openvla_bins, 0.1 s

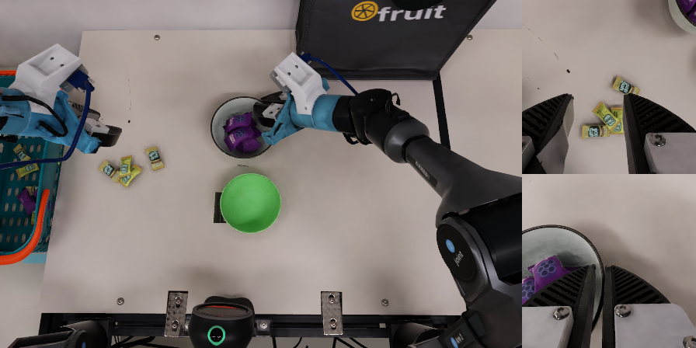R 5 -131 708, -65 -20 74, 63 -68 37, 7. L -267 -82 614, 34 -3 94, 80 54 -27, 41. Camera 847, -1 -27 -96

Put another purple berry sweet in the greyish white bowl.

128 128 128 128 128 128 0 105 132 129 122 121 109 110
